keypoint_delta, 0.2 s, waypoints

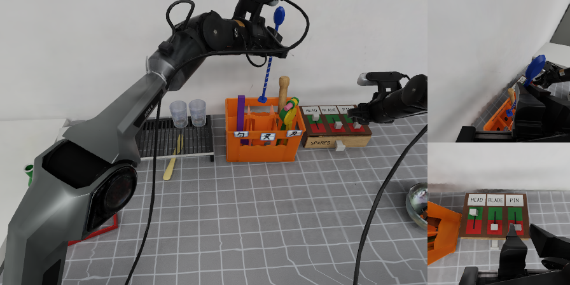R 391 489 513, -1 82 57, 100 0 0, 34. L 120 267 524, 67 39 63, 67 5 -74, 6. Camera 589, -3 75 66, 100 3 0

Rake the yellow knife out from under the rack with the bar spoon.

R500500500 L496507508498495505506498495
